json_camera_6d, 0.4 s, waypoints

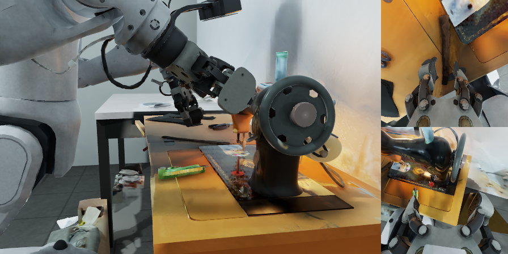R 58 -43 461, 72 53 45, 42 18 -89, 121. L 6 -16 921, 35 93 3, -41 18 -90, 37. Camera 222, 0 -98 -19
{"right": {"position": [0.058, -0.043, 0.461], "rotation": [0.552, -0.828, 0.097, 0.422, 0.177, -0.889], "gripper": 0.121}, "left": {"position": [0.006, -0.016, 0.921], "rotation": [0.842, -0.307, -0.444, -0.408, 0.179, -0.895], "gripper": 0.037}}

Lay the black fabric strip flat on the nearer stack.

{"right": {"position": [0.058, -0.043, 0.461], "rotation": [0.552, -0.828, 0.097, 0.422, 0.177, -0.889], "gripper": 0.121}, "left": {"position": [0.008, 0.029, 0.929], "rotation": [0.836, -0.306, -0.455, -0.422, 0.171, -0.890], "gripper": 0.036}}
